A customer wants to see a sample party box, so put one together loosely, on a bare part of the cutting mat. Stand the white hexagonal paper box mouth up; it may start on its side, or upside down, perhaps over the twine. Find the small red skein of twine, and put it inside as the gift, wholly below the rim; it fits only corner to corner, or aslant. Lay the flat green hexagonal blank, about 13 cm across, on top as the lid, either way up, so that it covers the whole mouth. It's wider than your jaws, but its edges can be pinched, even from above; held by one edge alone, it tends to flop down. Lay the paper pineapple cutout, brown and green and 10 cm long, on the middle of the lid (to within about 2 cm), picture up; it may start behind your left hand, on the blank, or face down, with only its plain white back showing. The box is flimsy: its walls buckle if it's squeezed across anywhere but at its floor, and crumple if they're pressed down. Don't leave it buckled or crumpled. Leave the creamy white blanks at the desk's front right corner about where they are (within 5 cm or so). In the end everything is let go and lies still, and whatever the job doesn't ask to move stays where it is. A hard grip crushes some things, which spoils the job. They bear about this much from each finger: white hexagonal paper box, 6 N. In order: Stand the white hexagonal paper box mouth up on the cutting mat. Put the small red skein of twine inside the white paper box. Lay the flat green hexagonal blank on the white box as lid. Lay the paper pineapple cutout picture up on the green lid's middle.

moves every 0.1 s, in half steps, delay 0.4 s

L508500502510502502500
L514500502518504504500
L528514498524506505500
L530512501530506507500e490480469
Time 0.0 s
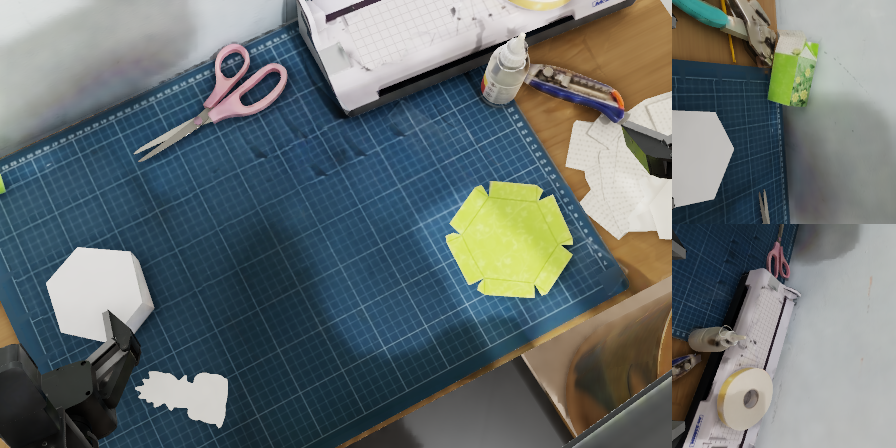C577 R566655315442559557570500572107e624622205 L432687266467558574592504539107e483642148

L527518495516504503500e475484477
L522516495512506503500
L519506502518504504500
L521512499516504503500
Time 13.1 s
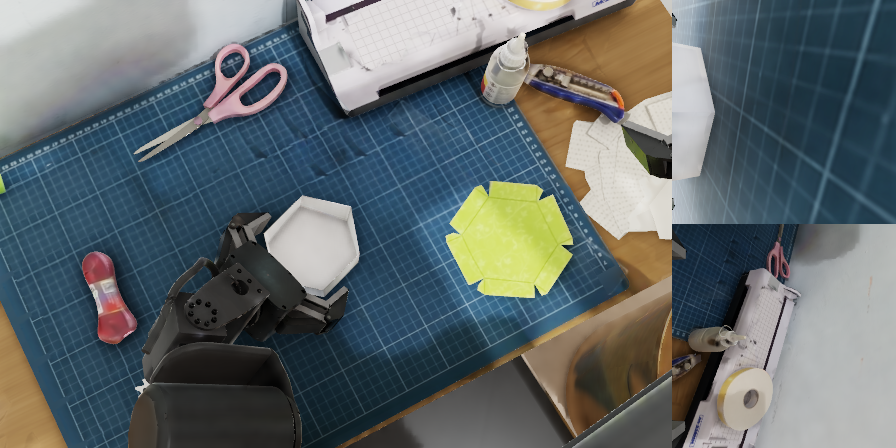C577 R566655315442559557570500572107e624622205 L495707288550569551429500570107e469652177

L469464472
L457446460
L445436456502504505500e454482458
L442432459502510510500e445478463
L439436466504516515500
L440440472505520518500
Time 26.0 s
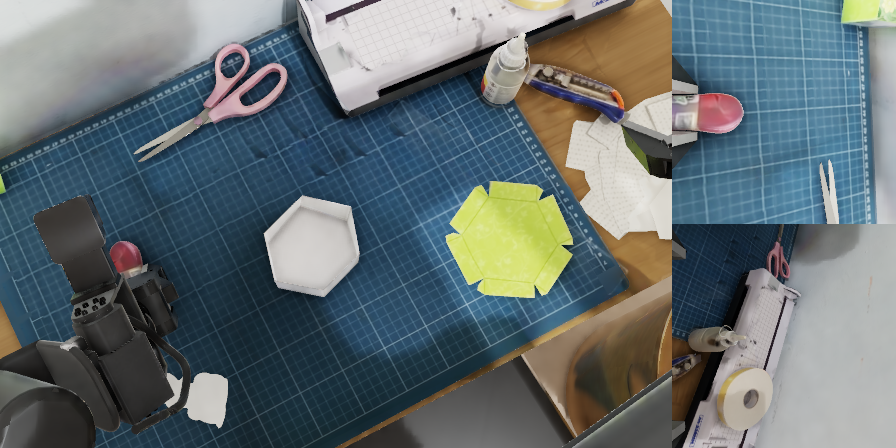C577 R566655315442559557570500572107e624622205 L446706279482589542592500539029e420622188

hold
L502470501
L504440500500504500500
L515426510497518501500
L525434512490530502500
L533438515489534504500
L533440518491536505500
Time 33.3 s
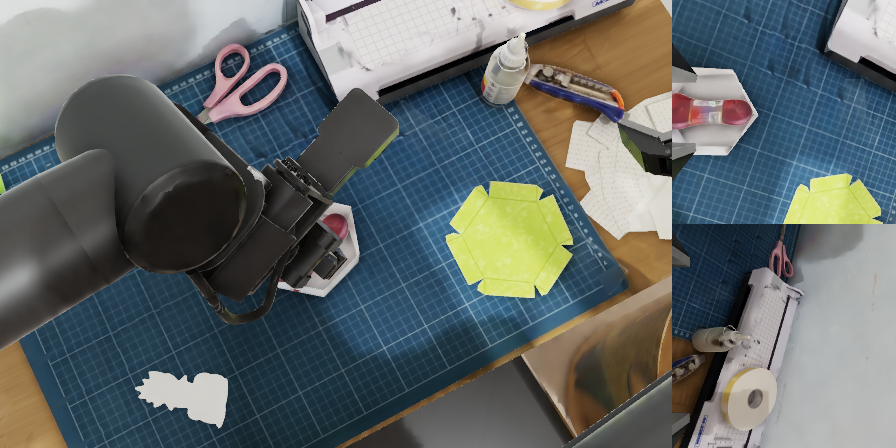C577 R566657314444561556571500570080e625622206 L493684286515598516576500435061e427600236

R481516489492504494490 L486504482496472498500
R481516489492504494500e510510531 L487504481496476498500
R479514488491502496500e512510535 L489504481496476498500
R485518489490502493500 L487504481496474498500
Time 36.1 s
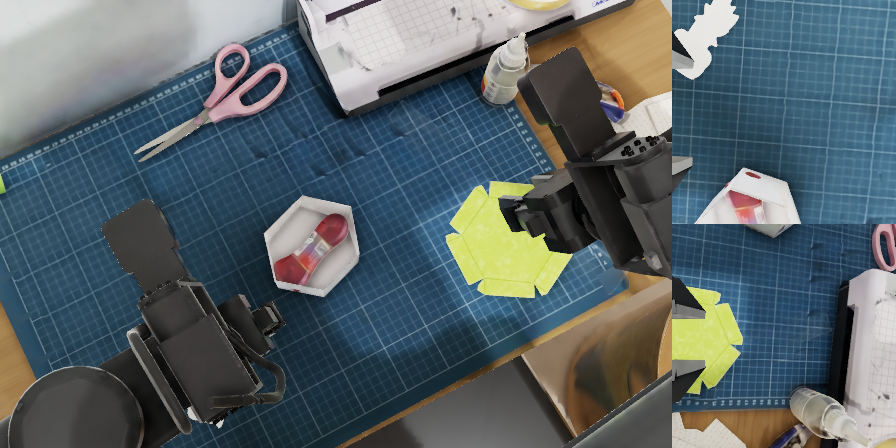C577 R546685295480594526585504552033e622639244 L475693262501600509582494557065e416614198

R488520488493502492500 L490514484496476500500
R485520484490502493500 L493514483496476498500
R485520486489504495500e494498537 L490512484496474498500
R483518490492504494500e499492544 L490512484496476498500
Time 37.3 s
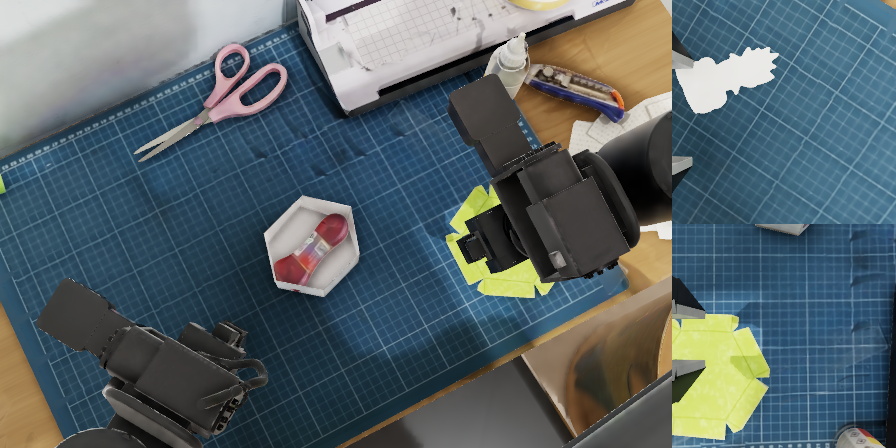C577 R539695288493599510590502544032e620637262 L469699253500600503548497588065e416616192

R496508498 L497506492500490500500e497496505
R493508497497500496500 L496504494498490499500e496492509
R494508495497502496500e495492529 L495504497497492501500
R492506494496502498500e499486535 L496504498500492500500
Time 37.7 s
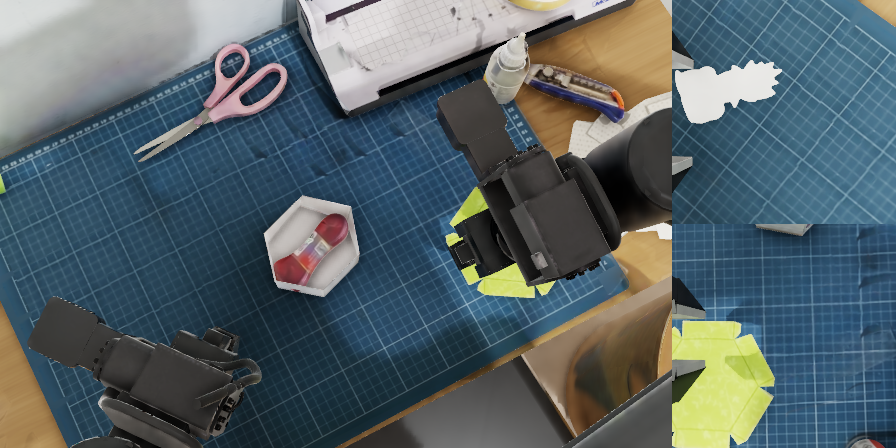C577 R538697287495600507590502543032e620636266 L468700252500600502539498592065e417617191

R496506498497500496500 L495506496500492500500
R495506497 L496506494500492500500
R495506497496502498500e495492524 L497504496500490500500
R494506495e495488529 L497504496498490499500
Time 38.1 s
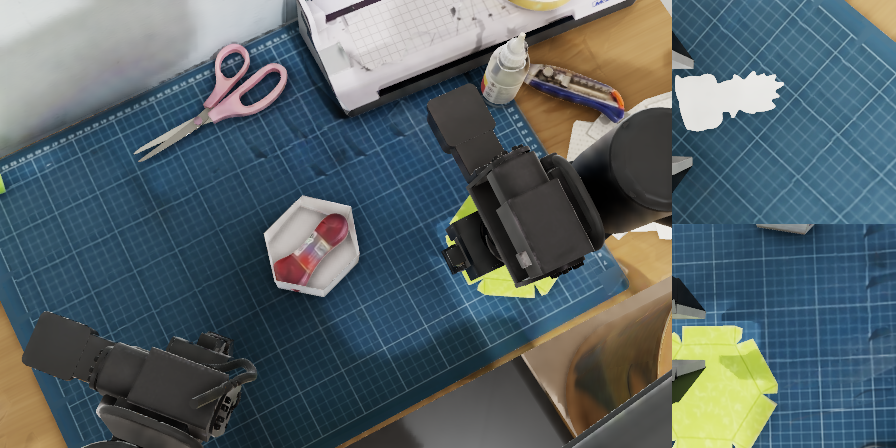C577 R536699286497600505591501542032e619635271 L467701251500600501533499594065e416617191

R496506498497500496500 L497504496498492499500
R495508496 L495504496500492500500
R495508497496502498500 L495504496500490500500e497496505
R495504497e496486527 L497504496500494500500e496494509
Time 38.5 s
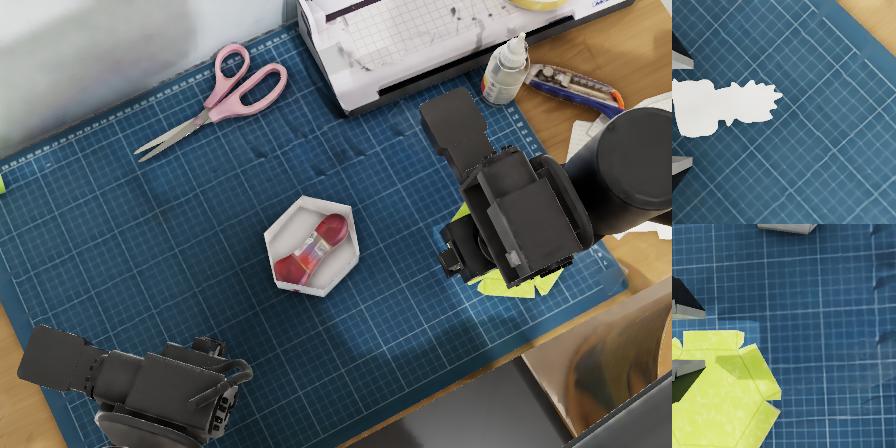C577 R535700285498600502591501541032e618634274 L466702249500600500527500596065e417617191

Re498484528
R500498504
hold
hold
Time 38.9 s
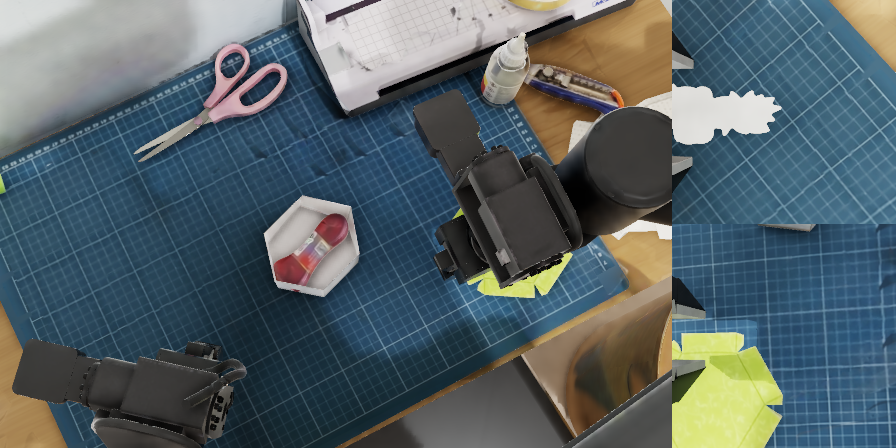C577 R534702284500600499592501540032e617633277 L466703248500600500522500598065e417617191

hold
hold
hold
hold
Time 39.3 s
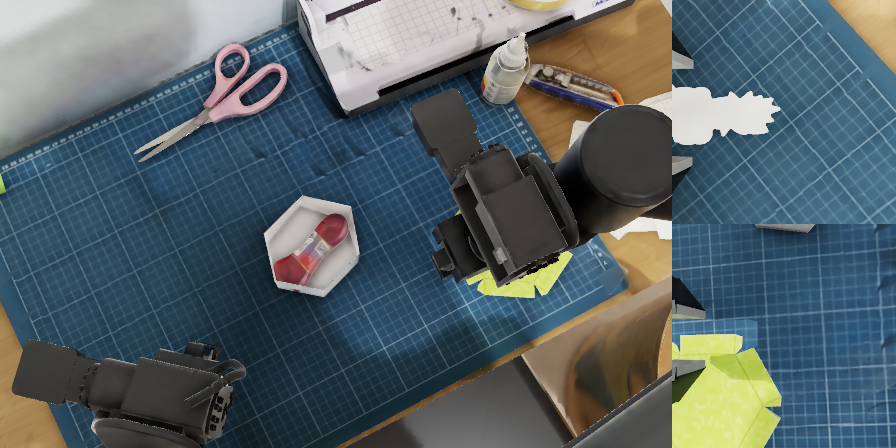C577 R534701284500600500591500541032e617632279 L466703248500600500522500598065e417617191

hold
R502504501
R501508503
R501510503
R500508504e497488521
R498508504e497486525
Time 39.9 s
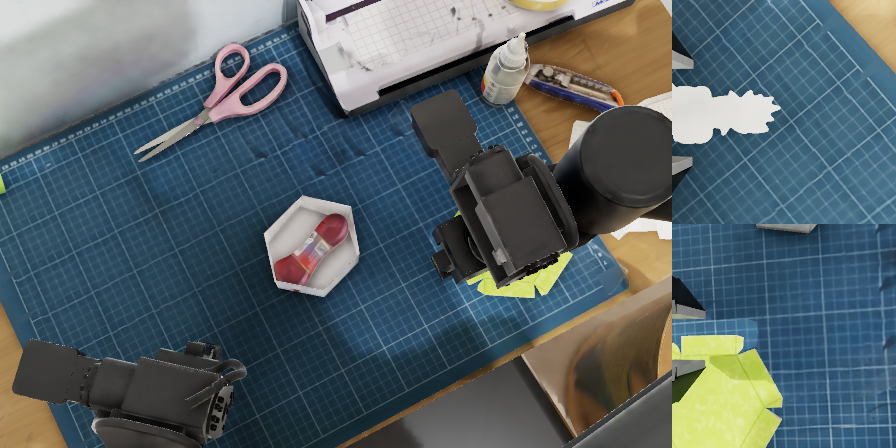C577 R534701284500600500591501541032e617631280 L466703248500600500522500598065e417617191

R501510507
R501510503
R499508502
R497508501e495492515
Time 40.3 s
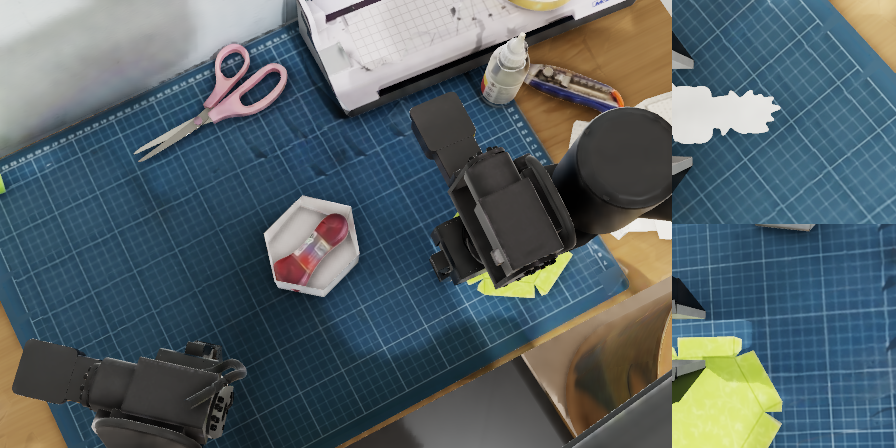C577 R534703285500600500591501541032e617631281 L466703248500600500522500598065e417617191

R497510501e496490518
R503508504
R502508501
R503508504
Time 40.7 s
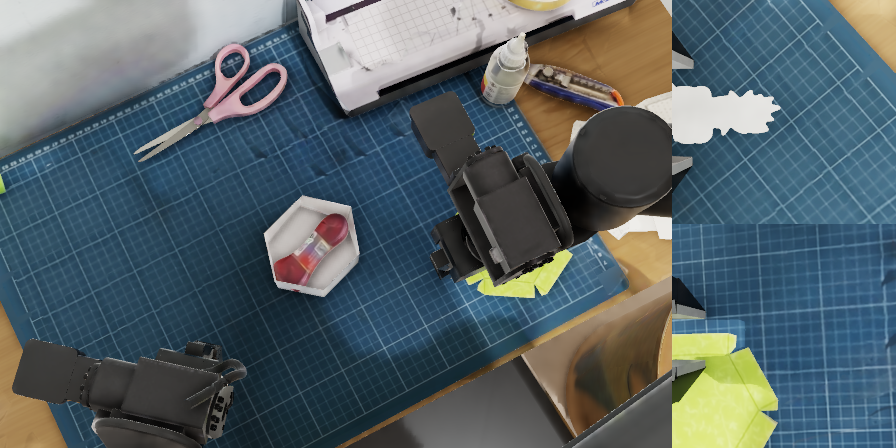C577 R534705284499600499591501540032e616630283 L466703248500600500522500598065e417617191

R501508503
R499508502e496492513
R500506500e497490516
R503504504
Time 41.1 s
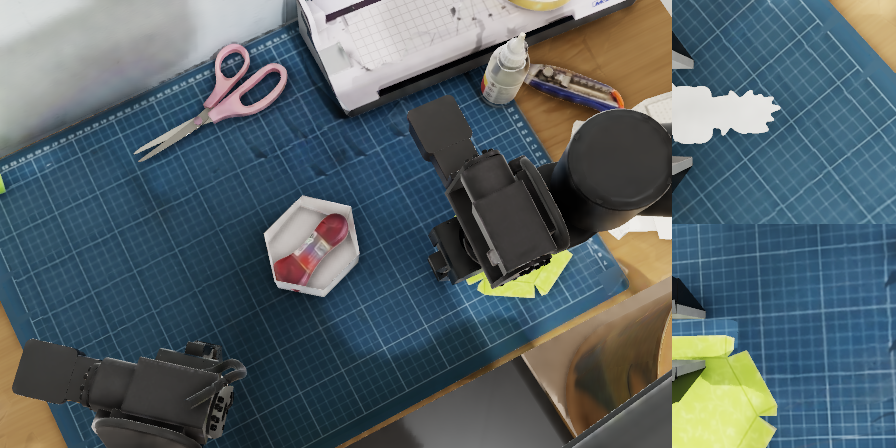C577 R534706285500600500591500541032e616628285 L466703248500600500522500598065e417617191

R502504501
R500504500
R499504502
R499506502e497494512
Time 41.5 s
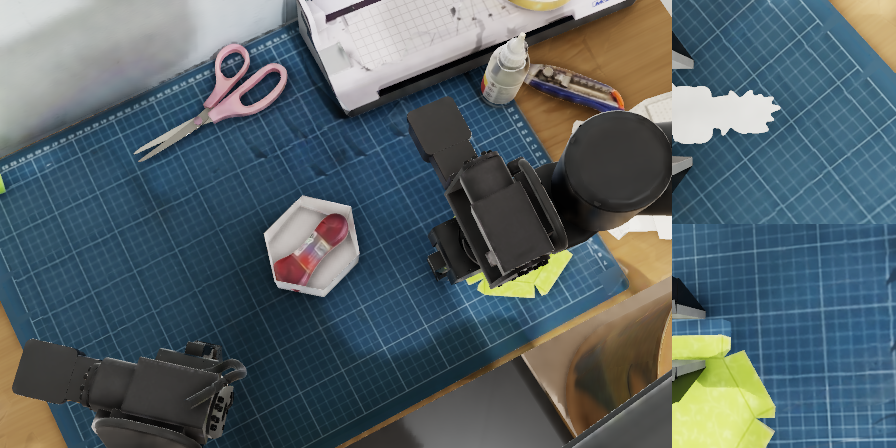C577 R534707285500600500591500541032e615628286 L466703248500600500522500598065e417617191

R499506502e496492513
R500500500
hold
hold
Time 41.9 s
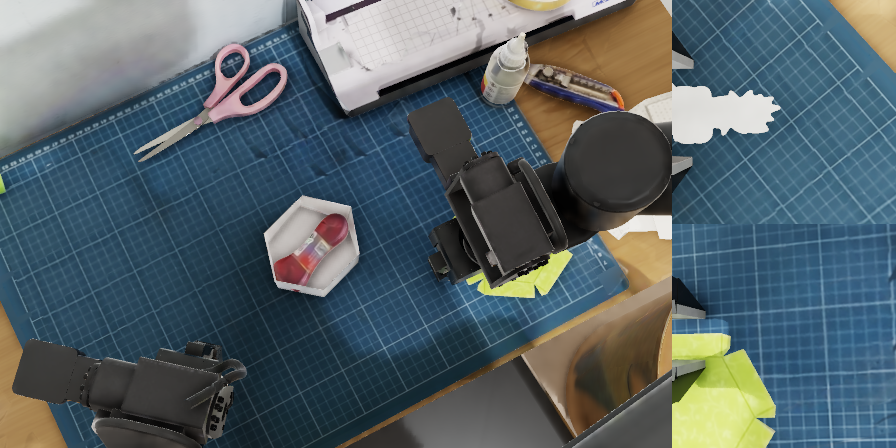C577 R534708285500600500591500541032e615627287 L466703248500600500522500598065e417617191

hold
R500502500500500500468
R500500500500500500468
R495498496499500502478
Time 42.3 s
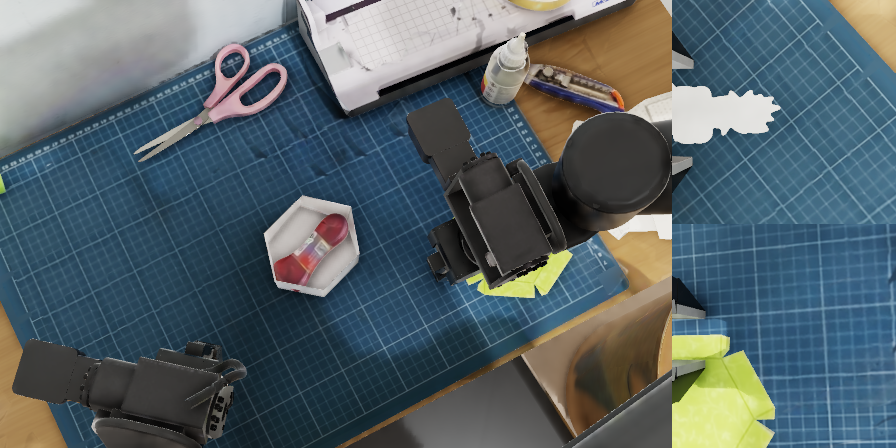C577 R534708285500600500591500541033e615626288 L466703248500600500522500598065e417617191

R497500496499500502492
R499500497499500502492
R503500499500500500492
R502486501
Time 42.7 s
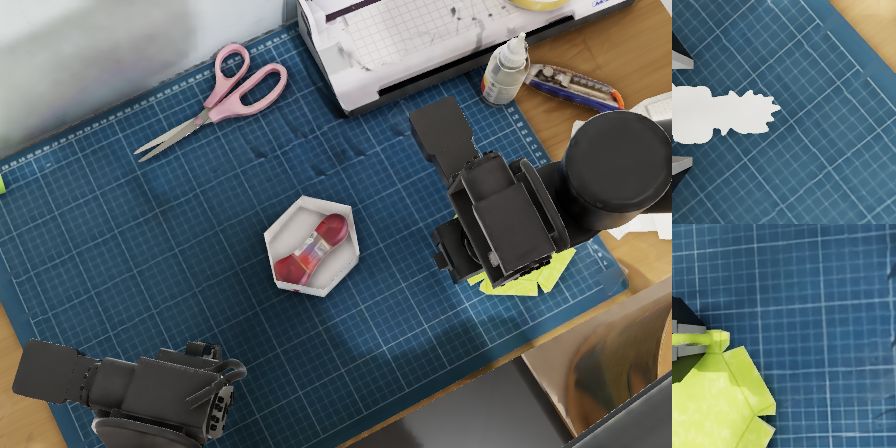C577 R535707285500600500591500541009e615626288 L466703248500600500522500598065e417617191

R502470501
R499436502
R498412504
R495398506
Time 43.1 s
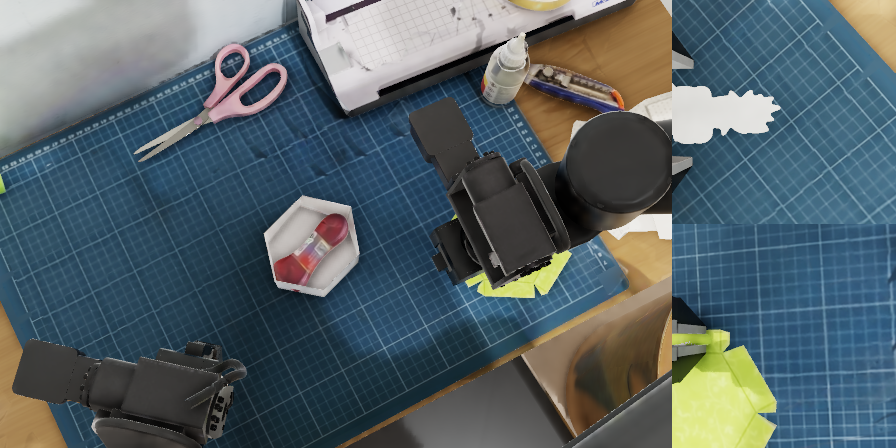C577 R535706284500600500591500541009e616625288 L466703248500600500522500598065e417617191

R497396505
R496402505e505452536
R496410505e500434551
R498418508
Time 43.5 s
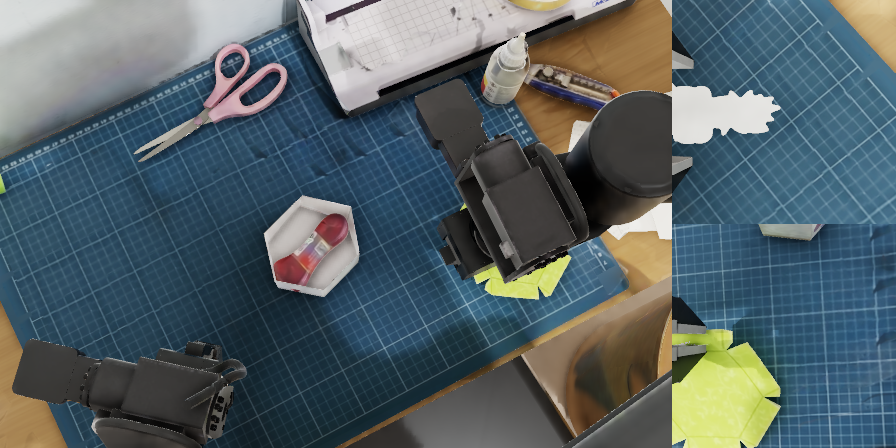C577 R535691284501600499591500541009e618620291 L466703248500600500522500598065e417617191

R498424508
R499456506
R499484506
hold
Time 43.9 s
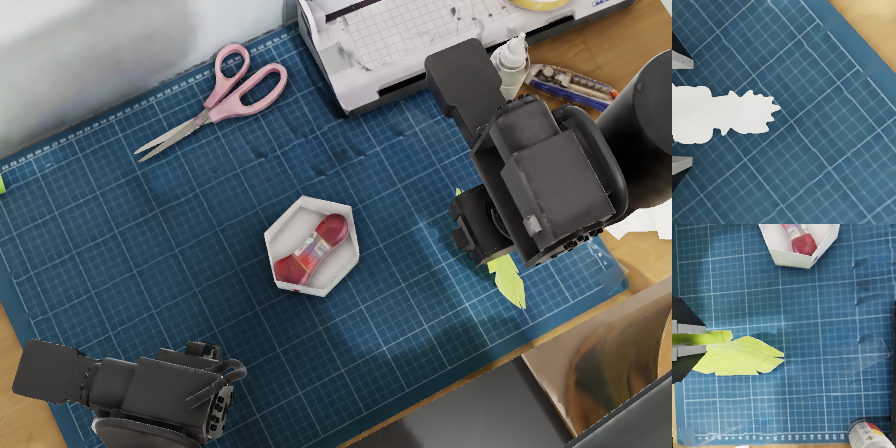C577 R535673284500600499592500540009e619611297 L466703248500600500522500598065e417617191

hold
hold
R498500499e497500501
R488498497497504501492e494502504
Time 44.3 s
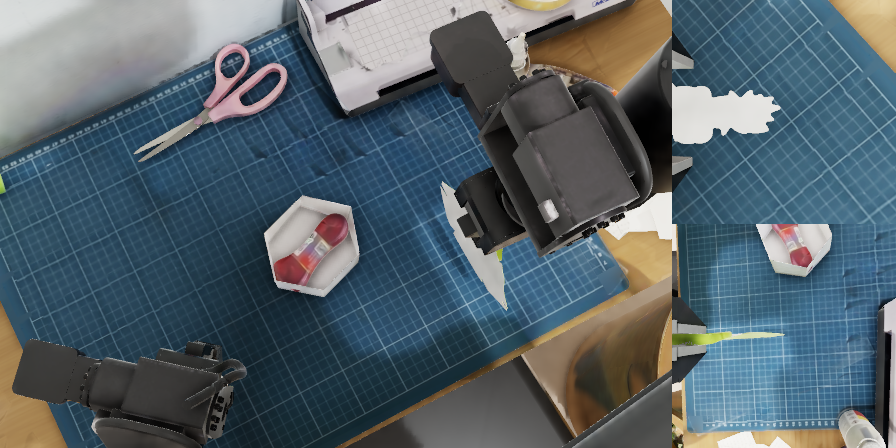C577 R535667285500600500591500541009e619605301 L466703248500600500522500598065e417617191

R476498491494510504492e485506508
R464498487493514506492e477506511
R458496482490518506492e470508517
R451494481488520506492e462506520
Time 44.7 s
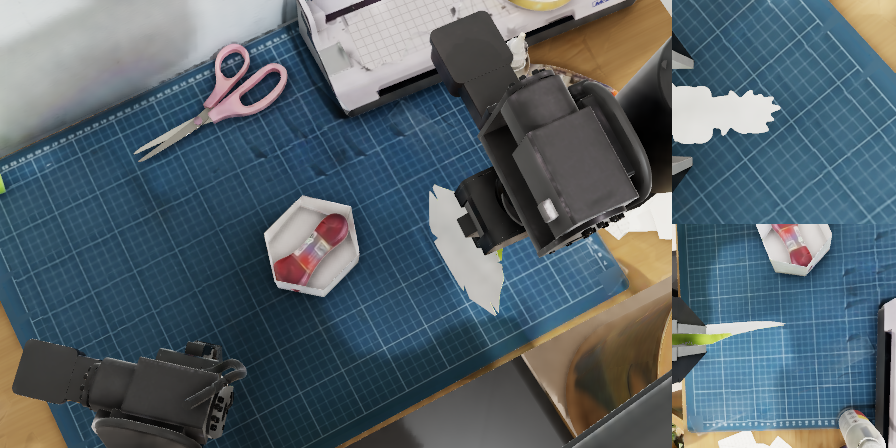C577 R534667284500600499592501540009e617606302 L466703248500600500522500598065e417617191

R450494480489522504492e457506521
R447496481491524505492e449504524
R450498480492524503492e446500525
R455498483494526499492e441496525
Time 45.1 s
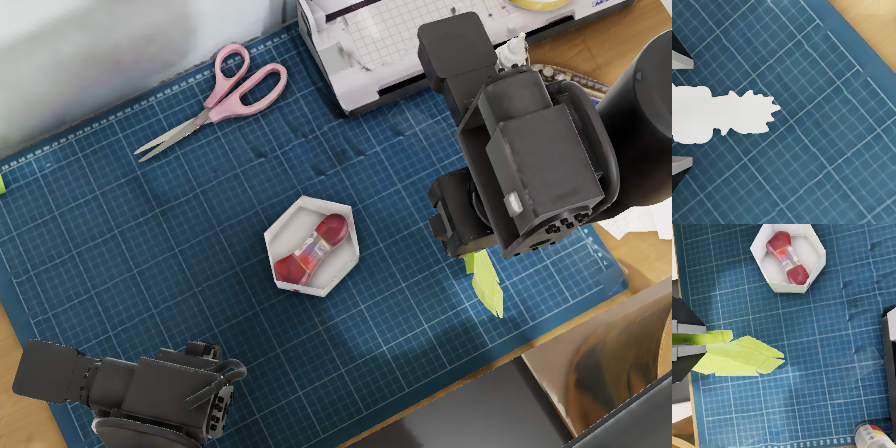C577 R526666281496600492596506527009e612607305 L466703248500600500522500598065e417617191

R460500487496526498492e440492524
R466504493499524497492e440486524
R475506497503524495492e440482523
R483506503505524494492e441480521
